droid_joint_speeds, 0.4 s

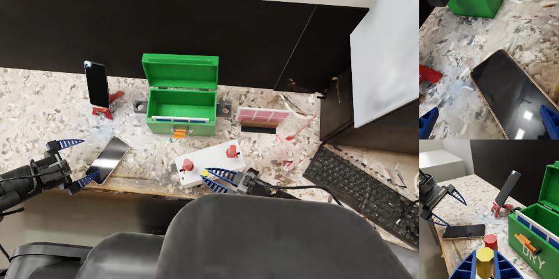R joints -7 -63 60 -137 43 6 -16, 214 29 242, 39 89 -22, 90 -42 -10, 16. L joints 18 71 -21 -73 -17 -48 62, 258 410 74, 55 -57 -61, -83 -47 -31, 101. Camera 125 17 914, 26 2 -97, 8 -100 0

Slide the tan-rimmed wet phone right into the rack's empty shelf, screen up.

[0.00, 0.00, 0.00, 0.00, 0.00, 0.00, 0.00, 1.00, 0.19, -0.20, 0.09, 0.05, 0.20, -0.04, -0.03, 0.01]
